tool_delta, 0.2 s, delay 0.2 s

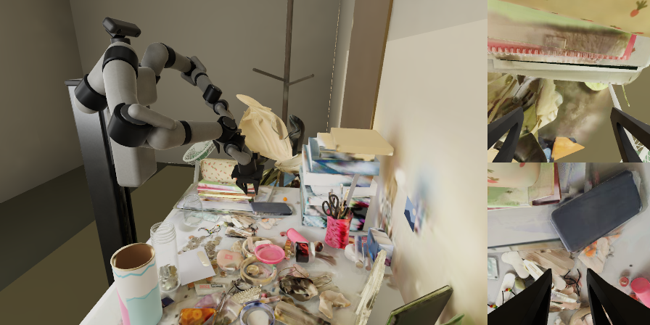R 27 426 877, 15 96 24, 96 -9 -25, 33. L -61 367 1153, 1 100 0, -100 1 10, 89. Camera 539, 0 34 94, 100 0 0

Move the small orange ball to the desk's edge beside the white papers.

R564555555492519511500
